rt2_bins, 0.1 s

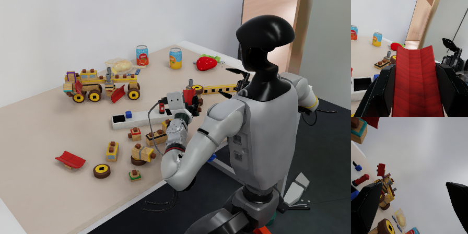R 262 -138 161, 53 75 40, 13 -54 83, 78. L 249 43 163, 58 -80 17, -80 -51 31, 44. Camera -525 738 754, 65 -54 -54, -64 -77 -1

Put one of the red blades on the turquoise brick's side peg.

0 131 128 128 127 125 124 15 130 148 128 135 134 139 162
